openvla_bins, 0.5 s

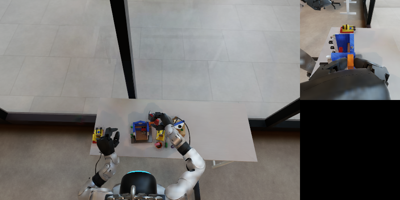R 12 131 1009, -87 26 42, -4 -88 47, 10, tips -19 81 126, -19 97 121, -51 43 53. L -170 158 917, 44 -62 65, -33 -79 -52, 15, tips 19 70 124, 14 86 122, 47 33 51. Camera 1110, 2 -45 -89

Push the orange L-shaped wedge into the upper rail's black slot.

128 129 131 128 128 128 0 128 128 128 128 128 128 128 128 128 128 128 128 128 128 128 55 128 128 128 128 128 128 128 128 128
